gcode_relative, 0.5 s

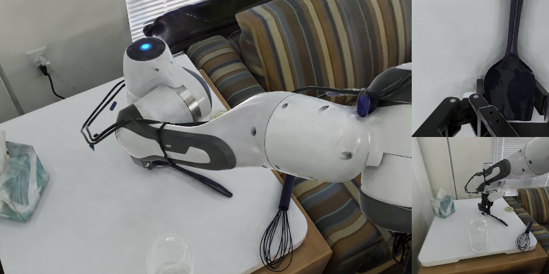R 773 32 10, 4 1 -100, 1 100 1, 55. Camera 381 515 929, 28 -52 -81, -88 -47 0

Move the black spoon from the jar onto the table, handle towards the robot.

G91 G1 X0.9 Y-0.4 Z-0.3 A0.1 B-0.7 C-0.2 S70.4
